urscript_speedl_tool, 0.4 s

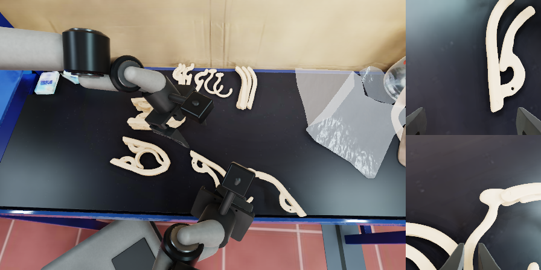R 49 505 108, 36 63 69, 88 2 -48, 9. L -35 478 221, 48 82 -32, -57 1 -82, 60. Camera 550, -3 91 41, 100 3 0

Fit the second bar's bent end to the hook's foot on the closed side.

speedl(in_tool([-0.002, 0.013, -0.004, -0.07, 0.00, 0.07]), a=5) # right
rq_move(255) # right
speedl(in_tool([-0.012, 0.024, 0.000, -0.04, 0.01, 0.02]), a=5) # left
rq_move(82) # left
